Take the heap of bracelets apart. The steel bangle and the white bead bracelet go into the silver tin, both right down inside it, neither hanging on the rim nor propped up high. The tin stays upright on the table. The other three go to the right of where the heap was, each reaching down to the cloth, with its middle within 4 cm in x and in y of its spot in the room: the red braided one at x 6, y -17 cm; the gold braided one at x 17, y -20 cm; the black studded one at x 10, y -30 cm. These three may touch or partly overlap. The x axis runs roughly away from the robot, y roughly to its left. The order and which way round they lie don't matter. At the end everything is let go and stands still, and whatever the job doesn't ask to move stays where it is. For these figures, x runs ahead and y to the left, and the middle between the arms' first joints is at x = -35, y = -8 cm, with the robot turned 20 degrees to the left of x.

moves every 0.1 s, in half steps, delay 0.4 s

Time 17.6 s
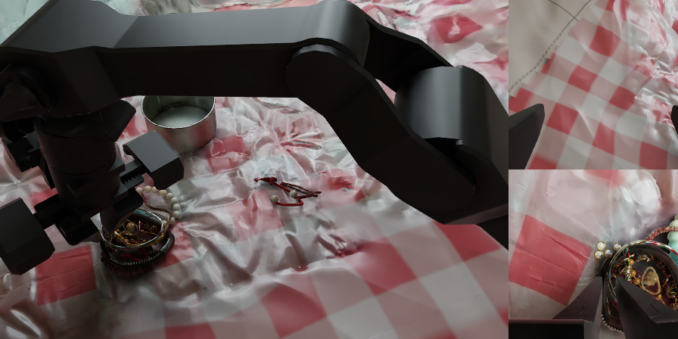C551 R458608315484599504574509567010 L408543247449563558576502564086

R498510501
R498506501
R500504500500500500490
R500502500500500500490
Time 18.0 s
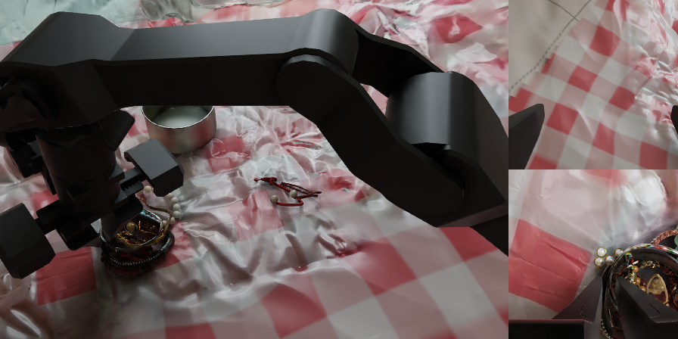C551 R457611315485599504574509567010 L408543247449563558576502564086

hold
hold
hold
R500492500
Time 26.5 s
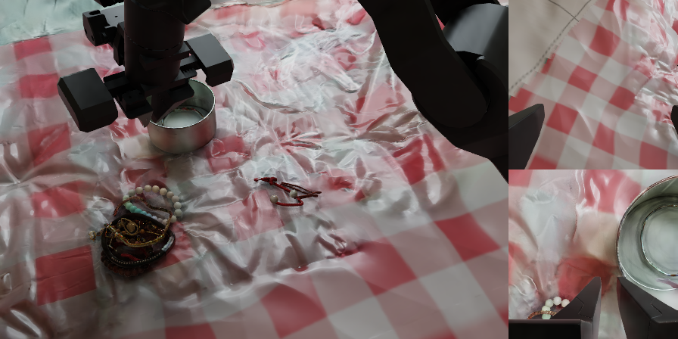C551 R467599348477596514576509564011 L408543247449563558576502564086

R513518450495456483500
R510512464496466487500
R507508479498480492500
R502502493499494498500
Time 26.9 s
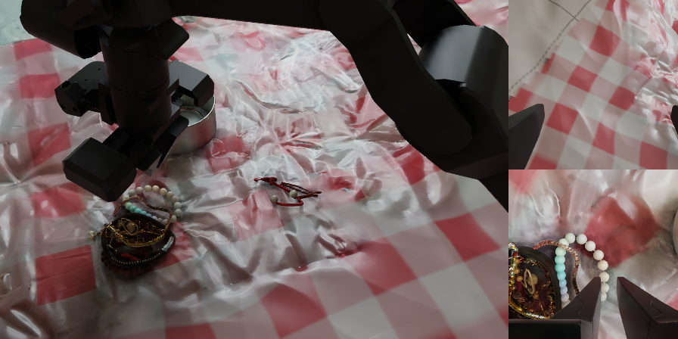C551 R470604334490599504544501590011 L408543247449563558576502564086

hold
hold
hold
hold
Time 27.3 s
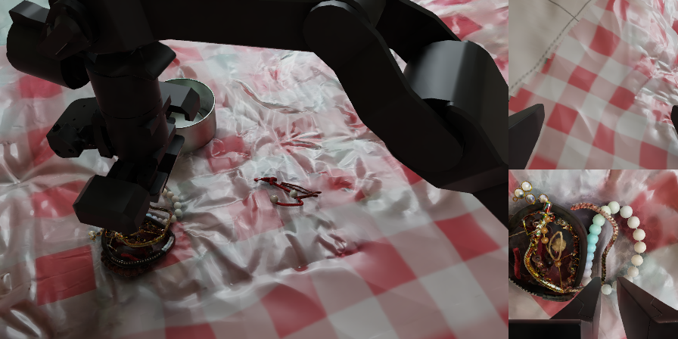C551 R471606328498600500525500597011 L408543247449563558576502564086

R500508500499498498500
R501516502499494498500
R501520502498494499500
R500520500498494499500
R501520502
R500520500
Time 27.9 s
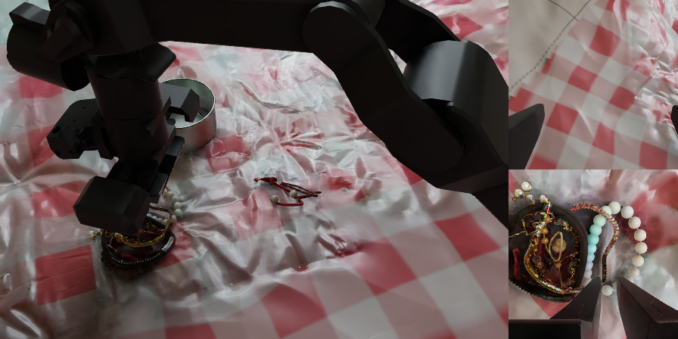C551 R471607328498600500525500597011 L408543247449563558576502564086

R500518500
R500514500
R500508500
R500508500
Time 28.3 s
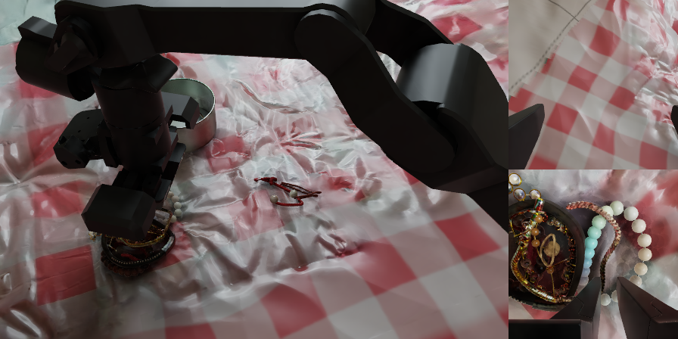C551 R471611328499600499522501598011 L408543247449563558576502564086

R500502500500500500489
R500502500500500500489
R500502500
hold
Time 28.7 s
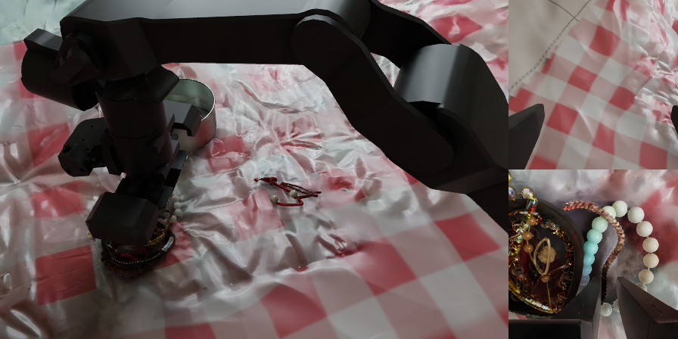C551 R471614328499600499522501598011 L408543247449563558576502564086

hold
R500490500
R500480500501500502499
R498474501501500504499
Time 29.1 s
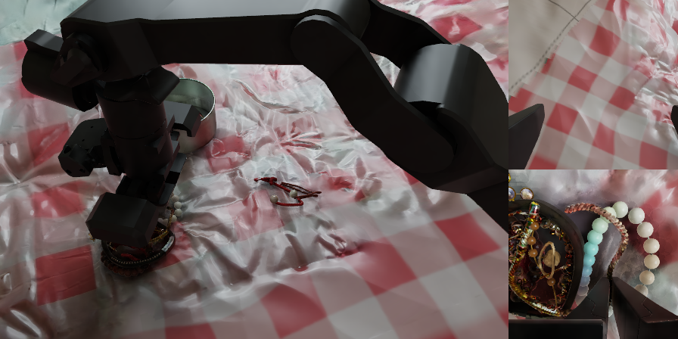C551 R471614328499600499522501598002 L408543247449563558576502564086

R498474501501500504499
R498474499501500504499
R499474498503500503499
R498472501
R500474500501500504499
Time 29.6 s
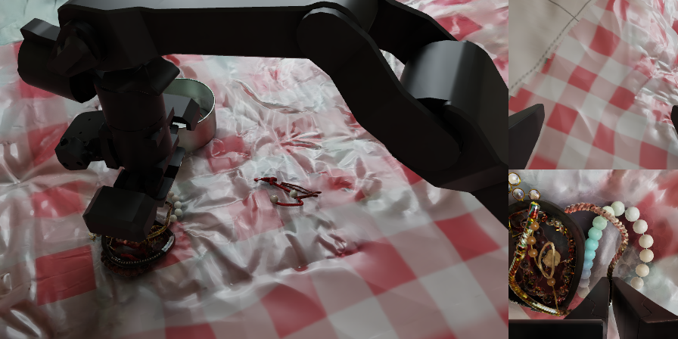C551 R471610328498600500522501598002 L408543247449563558576502564086

R498472501
R500476500501500504499
R501474502
R499476498501500504499
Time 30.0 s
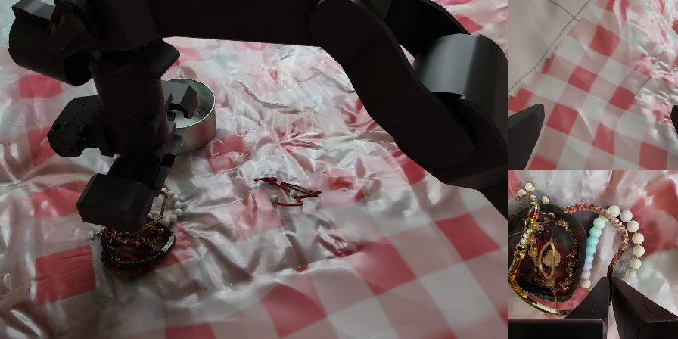C551 R471605328495600501521500598002 L408543247449563558576502564086

R498482501
R500494500
hold
hold
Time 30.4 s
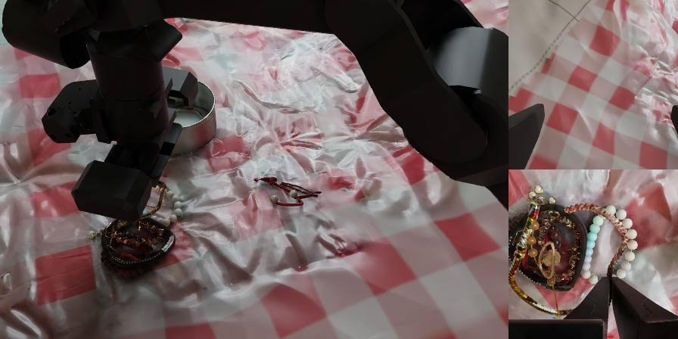C551 R471600328493600502522500598002 L408543247449563558576502564086

hold
hold
R514500521499506498499
R556502571499522496499
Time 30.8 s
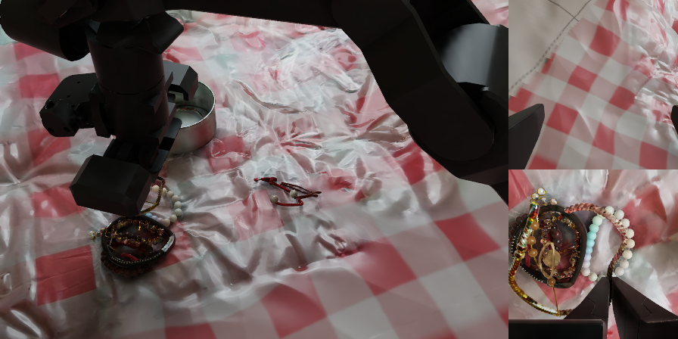C551 R471599328492600502522500598002 L408543247449563558576502564086

R610502622498538494499
R657504646496550495499
R674506635496554495499
R663508601496548495499
R608506556497530497499
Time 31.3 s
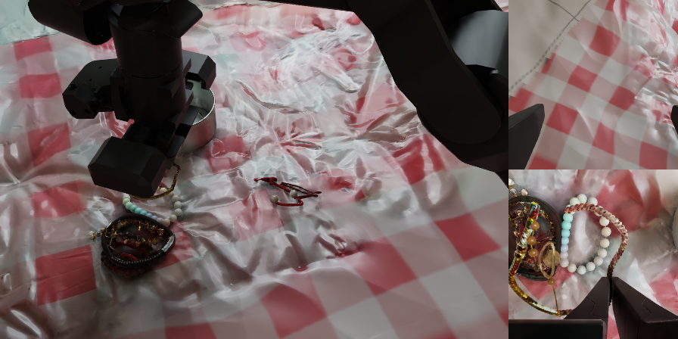C551 R478599337494600502531500595002 L408543247449563558576502564086

R545502518498512499499
R507500502
R497500497
hold
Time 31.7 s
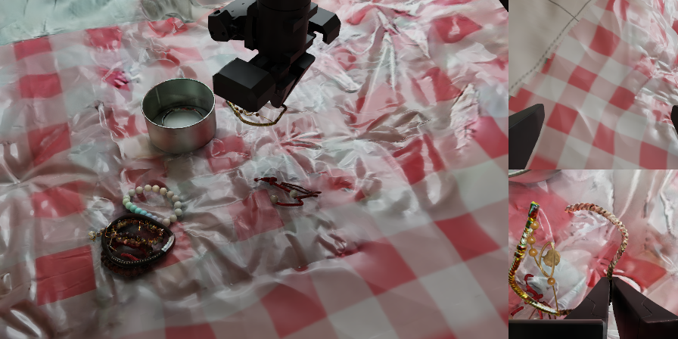C551 R510600361498600501561500579002 L408543247449563558576502564086

hold
hold
hold
R498510501
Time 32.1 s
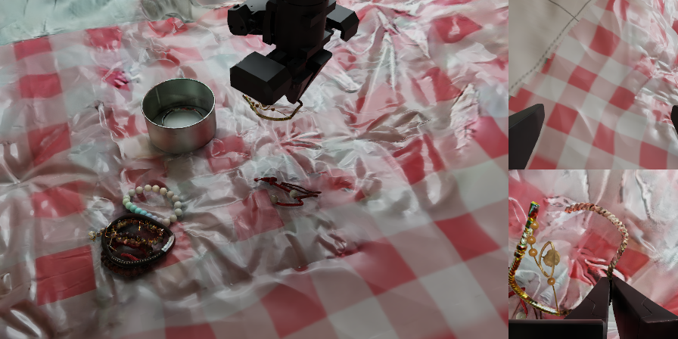C551 R513600362499600500563501578002 L408543247449563558576502564086

R498518501
R500522500
R499526498
R500526500
R500524500
R499524498
R499524498
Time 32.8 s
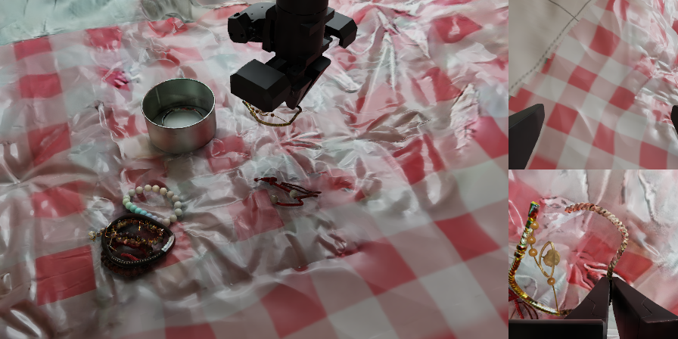C551 R513603362498600501563501578002 L408543247449563558576502564086

R500516500
R500514500
R499516498
R500514500
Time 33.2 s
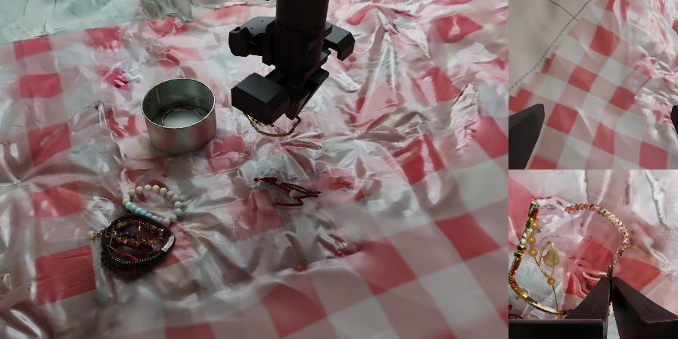C551 R513608362498600501563501578002 L408543247449563558576502564086

R500512500
R500512500
R500510500
R499508498
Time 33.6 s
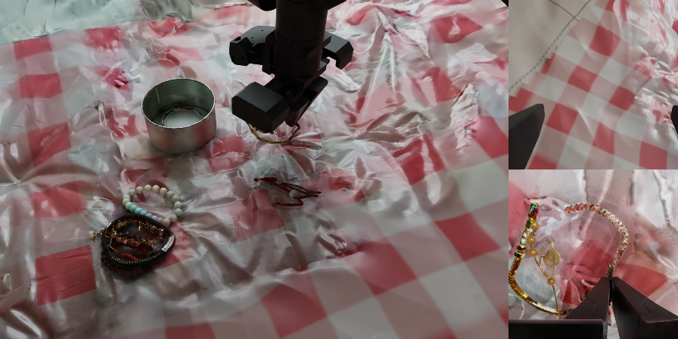C551 R513611362498600501563501578002 L408543247449563558576502564086

R499504498500498500516
R499502498500498500516
R502502499500500500513
hold
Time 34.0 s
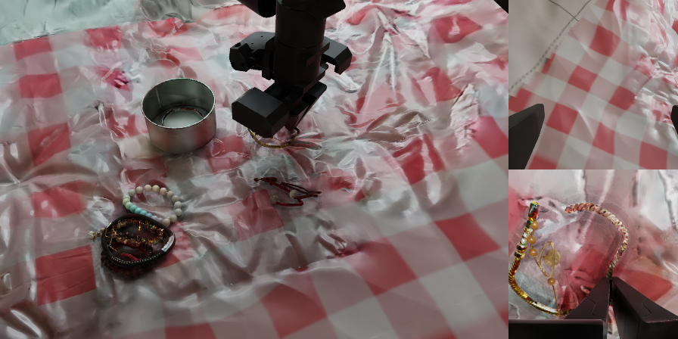C551 R513613362498600501563501578002 L408543247449563558576502564086

hold
hold
hold
hold
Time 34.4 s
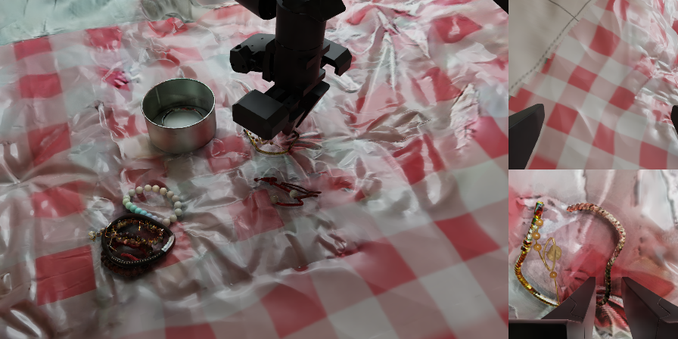C551 R513614362498600501563501578017 L408543247449563558576502564086

R500490500
R500482500
R498478501
R500478500
R498478501
R498478501
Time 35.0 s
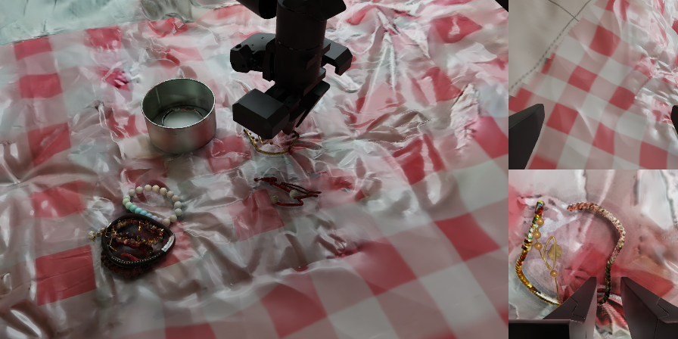C551 R513613362498600501563501578016 L408543247449563558576502564086

R500488500
R500496500
hold
hold
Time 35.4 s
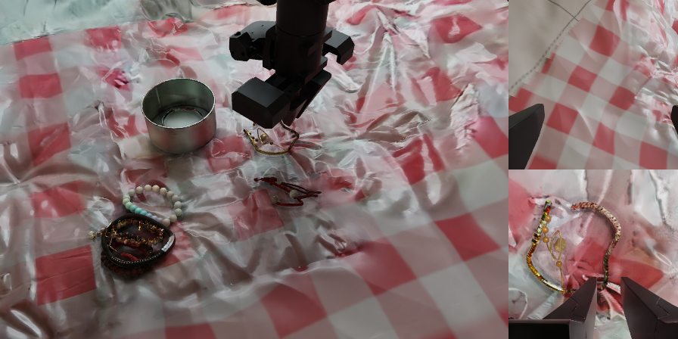C551 R513608362498600501563501578016 L408543247449563558576502564086

R486500494500498500500
R449500473501490502500
R400498442502482501500
R360496405502476501500
R342496373501472504500
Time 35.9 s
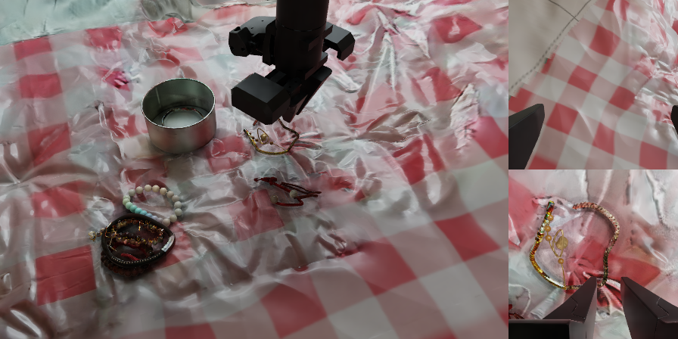C551 R513607362498600501563500578016 L408543247449563558576502564086

R347498347501470504500
R364498333501470504500
R390498336499472504500
R423500364499478504500
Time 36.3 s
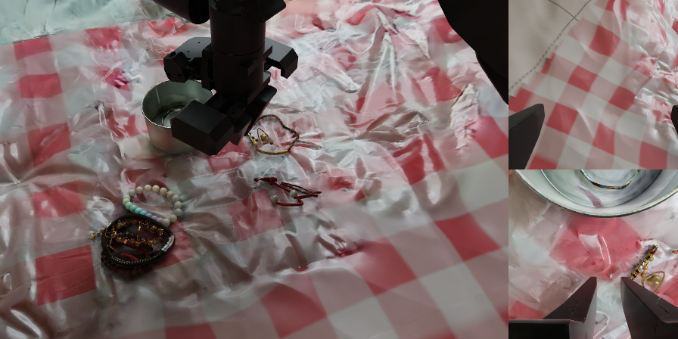C551 R491607348497600502552500586016 L408543247449563558576502564086

R457502417501488502500
R484500465
R496500495
hold
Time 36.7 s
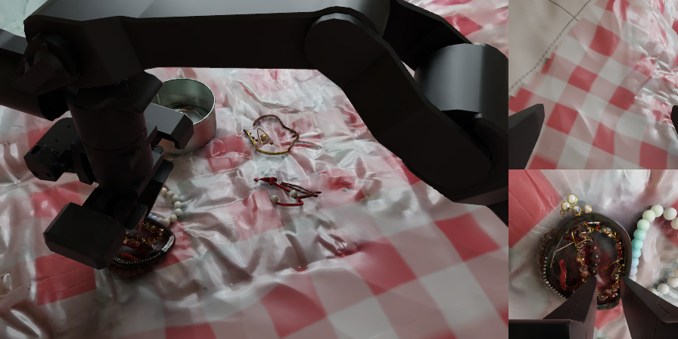C551 R466607316494600501533501594016 L408543247449563558576502564086

hold
hold
hold
R502508499499498498500
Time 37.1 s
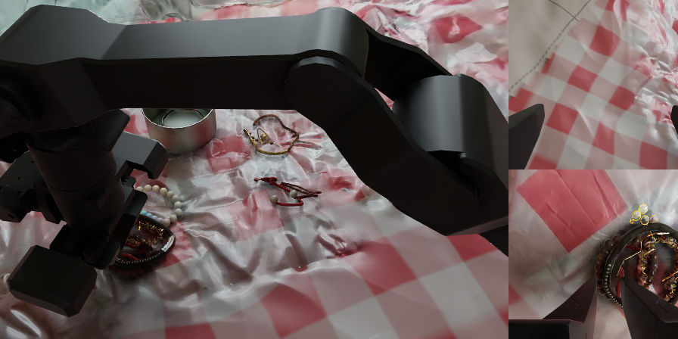C551 R462607309493600501530501595016 L408543247449563558576502564086

R504516501
R504520501
R500520500
R498510501
R498508501
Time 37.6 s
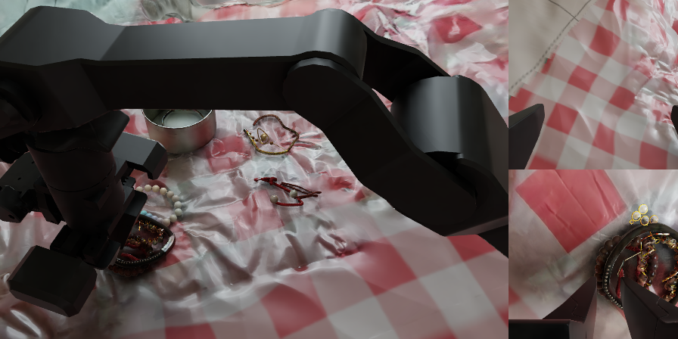C551 R463608309494600501530501596016 L408543247449563558576502564086

R500512500
R502512499
R500506500
R500504500499500498483
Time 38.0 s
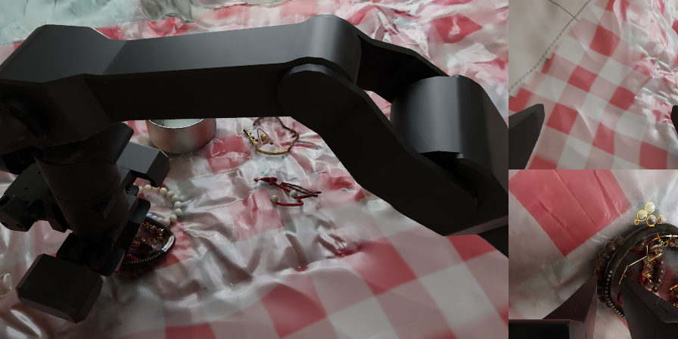C551 R463611309494600501529501596016 L408543247449563558576502564086

R500500500499500498483
hold
hold
hold
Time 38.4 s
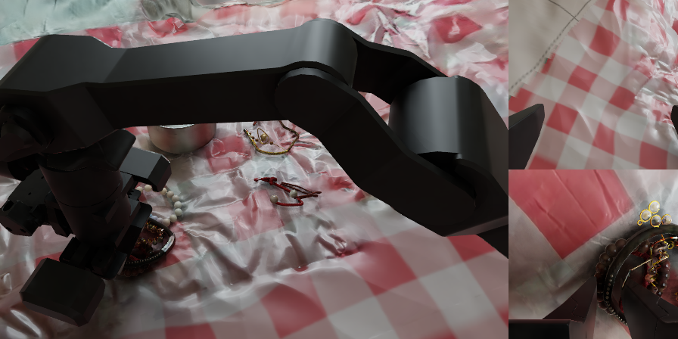C551 R463613309494600501529501596010 L408543247449563558576502564086

R500492500
R500484500
R498478501
R498478501501500502497
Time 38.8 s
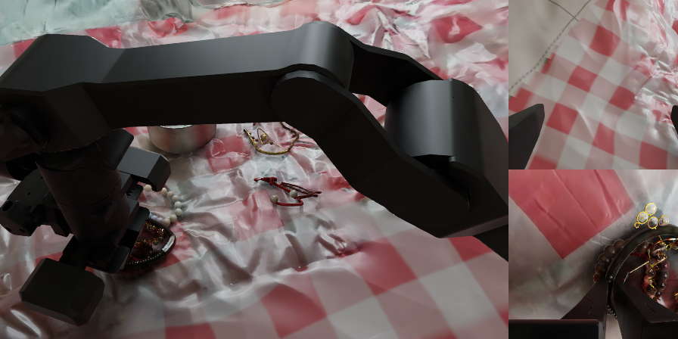C551 R463613309495600500529501596003 L408543247449563558576502564086

R500478500
R502478499
R500486500
R500494500
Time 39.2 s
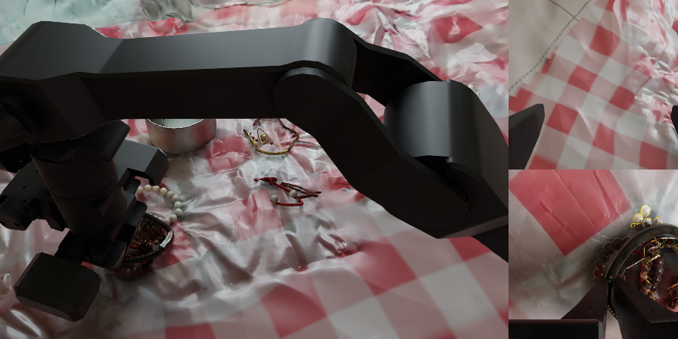C551 R463610309495600500529501596003 L408543247449563558576502564086

hold
hold
hold
hold
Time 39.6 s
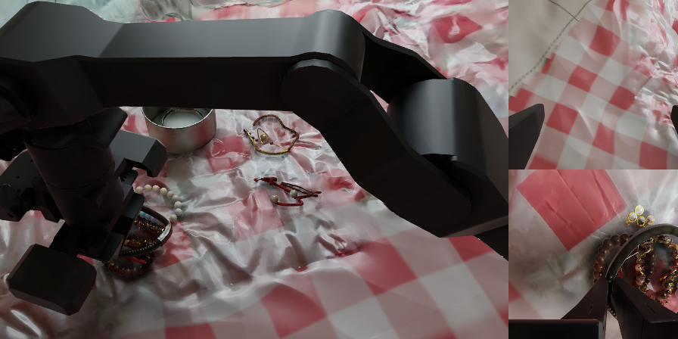C551 R463606309494600501529501596003 L408543247449563558576502564086

R504498507501502502497
R515498525500506500497
R532498551500514500497
R550498573500520500497
R569498586500524500497
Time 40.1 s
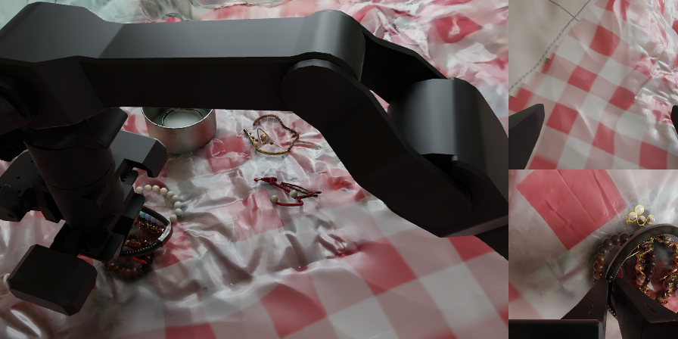C551 R463607309494600501529501596003 L408543247449563558576502564086

R587498593500528500497
R603498595500532500497
R615502589500534500497
R627504578499536498497
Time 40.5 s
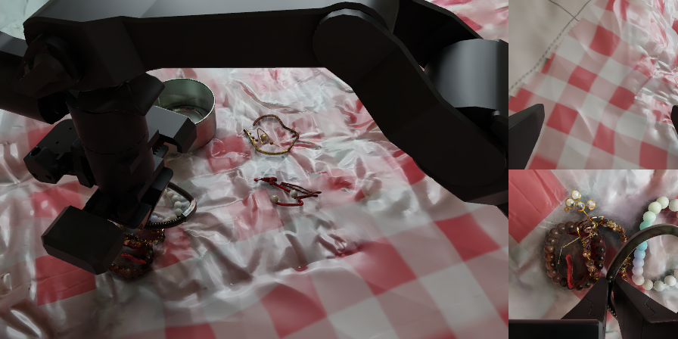C551 R470606320494600501539501592003 L408543247449563558576502564086

R631508564498534499497
R628512548498534501497
R622514533500530500497
R607514519500526500497
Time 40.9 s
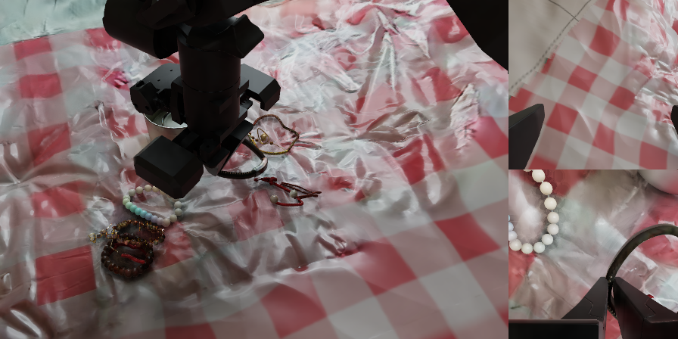C551 R491605338495600503559501581003 L408543247449563558576502564086

R591512511500522500497
R566510504500518500497
R539506499500510500497
R515502500
